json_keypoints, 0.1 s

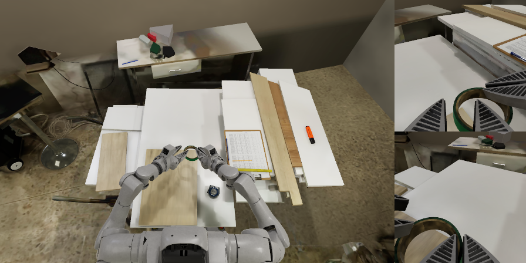R 551 -51 174, 72 43 -54, 51 -86 0, 7. L 532 32 202, 70 -48 -52, -56 -83 1, 38. Camera -107 -20 1351, 55 -2 -83, 0 -100 2
{"right": {"points": [464.1, -103.2, 238.8, 543.7, -39.8, 173.7, 557.5, -62.9, 173.7]}, "left": {"points": [448.3, 90.4, 264.5, 516.3, 8.5, 202.1, 548.7, 56.2, 201.3]}}

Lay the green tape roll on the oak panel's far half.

{"right": {"points": [464.0, -103.2, 238.6, 545.4, -42.8, 173.6, 555.7, -60.0, 173.6]}, "left": {"points": [465.6, 83.7, 253.5, 534.9, 2.6, 191.5, 567.1, 51.0, 191.3]}}
